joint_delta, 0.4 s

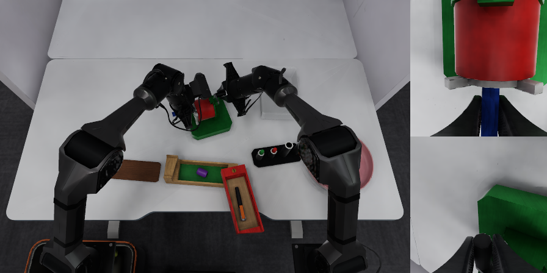R joints 20 131 -101 31 39 65, 499 -58 90, 32 47 -82, -83 -27 -49, 16. L joints -26 129 -105 -3 59 45, 433 59 97, 16 -13 -98, -94 -31 -12, 13. Camera -4 -4 876, 41 0 -91, 0 -100 0

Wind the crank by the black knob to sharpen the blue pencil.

R497467635593411384484 L493496501491477497487
